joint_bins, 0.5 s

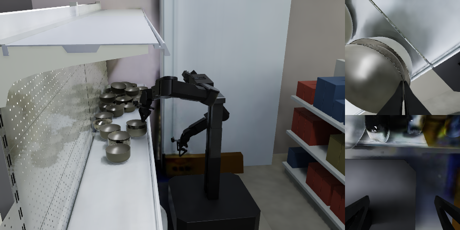R joints 40 5 -1 -99 -4 0 39, 214 -232 -362, 35 0 -94, 0 -100 1, 99. L joints 114 -39 -118 121 96 31 -71, 508 172 81, 22 11 -97, -71 -66 -23, 2. Torso joints 120. Base. Camera 568 2039 795, -12 -93 -34, -99 13 0

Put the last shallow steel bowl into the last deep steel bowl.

128 128 128 128 128 128 128 253 124 124 132 129 121 127 122 0 128 128 128 128
